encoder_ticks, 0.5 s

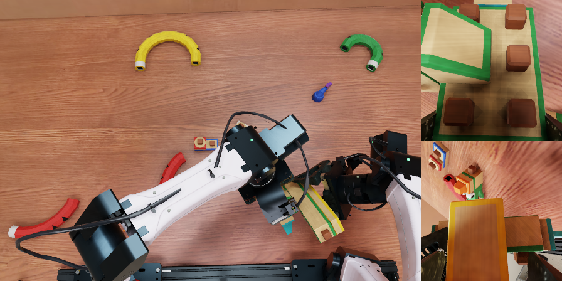R joints -15 68 42 -72 -48 32, 170 -165 151, 11 74 -66, -74 -38 -55, 61. L joints -56 105 87 -60 11 98, 188 -92 145, -4 -27 -96, -41 88 -23, 63. Camera 19 24 908, 34 1 -94, -2 -100 -1
1878,2827,2529,1226,1498,2414,61,1405,3245,3038,1363,2171,3165,63

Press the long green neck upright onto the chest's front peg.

1722,2885,2674,1042,1557,2179,62,1405,3248,3044,1349,2172,3173,22
